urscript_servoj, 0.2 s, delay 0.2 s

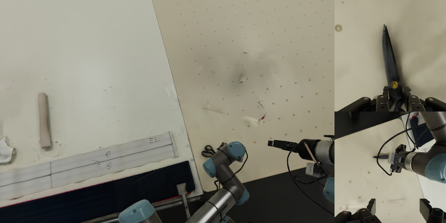R joints 41 -101 97 -84 -65 -29, 447 -493 372, 30 30 -91, 29 88 38, 75. L joints 25 -36 54 -109 -90 -125, 458 -339 28, 0 0 -100, -86 51 0, 27. Camera 424 -1 1175, 29 -8 -95, -18 -98 3
servoj([0.7155, -1.7640, 1.6922, -1.4682, -1.1410, -0.5052]) # right
rq_move(38) # right
servoj([0.4291, -0.6245, 0.9505, -1.9020, -1.5717, -2.1810]) # left
rq_move(176) # left

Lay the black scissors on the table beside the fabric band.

rq_move(40) # right
servoj([0.4300, -0.6176, 0.9543, -1.9086, -1.5727, -2.1805]) # left
rq_move(254) # left
